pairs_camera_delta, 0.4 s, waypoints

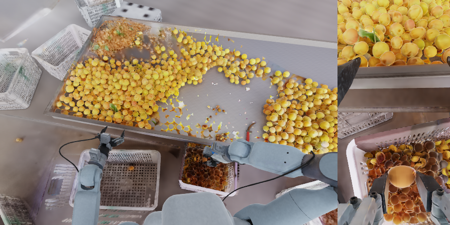R 203 268 1071, -34 35 87, 34 -82 46, 34. L -298 87 1073, 19 -67 72, 98 18 -9, 101. Camera 1492, -1 -50 -87

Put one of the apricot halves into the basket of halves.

R: position x=+2 y=+52 z=+82 rotation rx=-0.3 ry=+0.1 rz=+0.0 grip=-6
